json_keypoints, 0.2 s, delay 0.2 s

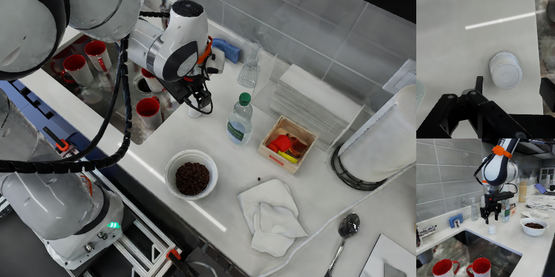R 441 31 77, 0 0 -100, 17 99 0, 68. Camera 82 -335 822, 34 29 -90, 66 -75 1
{"arm": {"points": [441.5, 31.0, 197.4, 433.6, -12.4, 77.4, 448.8, 74.6, 77.4]}}

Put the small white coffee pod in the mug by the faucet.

{"arm": {"points": [445.6, 30.7, 174.0, 437.3, -12.5, 54.0, 452.5, 74.6, 54.1]}}
